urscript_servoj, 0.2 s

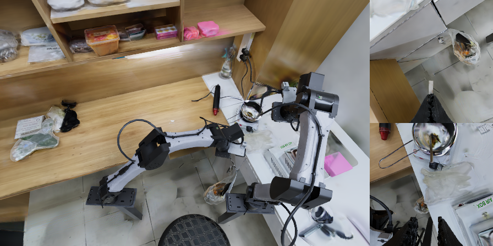R joints -14 77 99 -85 -7 -11, 271 -355 322, 46 1 -89, -2 -100 -3, 20. L joints -67 138 120 -46 0 36, 229 -215 68, 17 -39 -91, -95 18 -26, 2. Camera -176 -2 917, 55 0 -84, 4 -100 3
servoj([-0.2501, 1.3396, 1.7276, -1.4875, -0.1208, -0.1980]) # right
rq_move(200) # right
servoj([-1.1615, 2.4092, 2.0895, -0.8050, -0.0074, 0.6353]) # left
rq_move(250) # left

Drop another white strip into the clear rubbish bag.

rq_move(201) # right
servoj([-1.2694, 2.4956, 2.1975, -0.8079, -0.0100, 0.5882]) # left
rq_move(255) # left
